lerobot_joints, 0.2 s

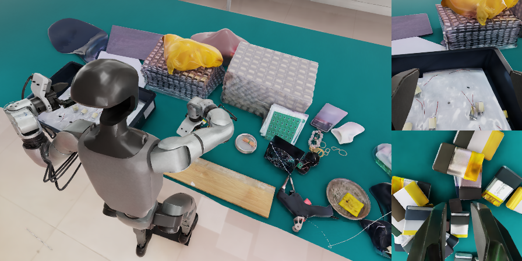R joints -78 -45 78 20 -18 -32 67, 268 -109 13, -9 3 -100, 33 94 0, 20. L joints 6 44 97 -47 -35 86 -81, 157 283 260, 91 -32 -26, -33 -94 1, 82. Camera -222 -275 823, 52 17 -84, 31 -95 0
{"right_j1.pos": -78.4, "right_j2.pos": -45.4, "right_j3.pos": 78.1, "right_j4.pos": 20.3, "right_j5.pos": -17.6, "right_j6.pos": -32.0, "right_j7.pos": 66.9, "right_grip.pos": 24, "left_j1.pos": 6.2, "left_j2.pos": 44.5, "left_j3.pos": 97.4, "left_j4.pos": -46.9, "left_j5.pos": -34.5, "left_j6.pos": 86.0, "left_j7.pos": -81.4, "left_grip.pos": 100}

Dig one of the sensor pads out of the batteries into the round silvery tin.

{"right_j1.pos": -78.7, "right_j2.pos": -45.4, "right_j3.pos": 78.0, "right_j4.pos": 20.7, "right_j5.pos": -17.2, "right_j6.pos": -32.4, "right_j7.pos": 67.3, "right_grip.pos": 20, "left_j1.pos": 6.2, "left_j2.pos": 44.5, "left_j3.pos": 97.4, "left_j4.pos": -46.9, "left_j5.pos": -34.5, "left_j6.pos": 86.0, "left_j7.pos": -81.4, "left_grip.pos": 100}
